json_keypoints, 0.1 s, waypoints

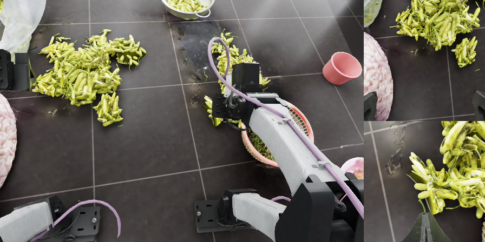R 305 -230 121, 45 -2 -89, -9 -100 -3, 0. L 274 281 305, 44 1 -90, 3 -100 0, 90. Camera -4 -5 719, 40 -14 -91, -6 -99 13
{"right": {"points": [250.9, -228.1, 227.5, 306.1, -220.1, 120.8, 304.3, -240.0, 120.2]}, "left": {"points": [221.5, 279.9, 413.2, 275.6, 226.2, 305.5, 272.2, 335.8, 305.0]}}

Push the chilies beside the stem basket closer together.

{"right": {"points": [277.0, -150.6, 211.2, 323.1, -161.7, 100.5, 314.6, -179.8, 100.5]}, "left": {"points": [221.4, 279.9, 413.3, 275.5, 226.2, 305.6, 272.2, 335.8, 305.1]}}
